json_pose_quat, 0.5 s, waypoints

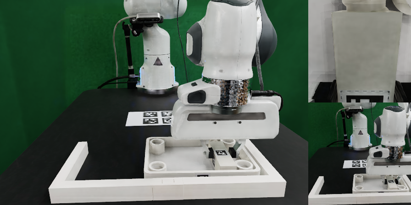R 605 68 36, 0 0 -100, 10 100 0, 34. Camera 1021 -97 274, -95 7 -29, 9 100 -2
{"arm": {"position": [0.605, 0.068, 0.036], "rotation": [0.002, 0.048, 0.999, -0.001], "gripper": 0.034}}

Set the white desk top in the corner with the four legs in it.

{"arm": {"position": [0.552, 0.095, 0.098], "rotation": [-0.001, 0.014, 1.000, -0.002], "gripper": 0.050}}
